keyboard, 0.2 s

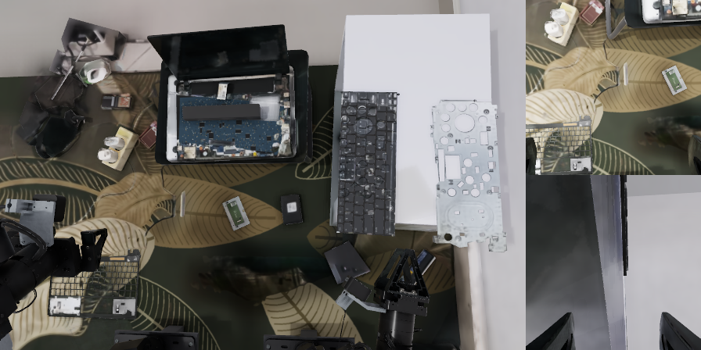R 162 714 -43, 17 4 99, 5 -100 4, 55. L -420 646 -3, 1 90 43, 100 1 -3, 98. Camera 1091, -12 98 15, 99 12 0

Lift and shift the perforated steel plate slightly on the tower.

R> d24 r1 s3 e1 z9
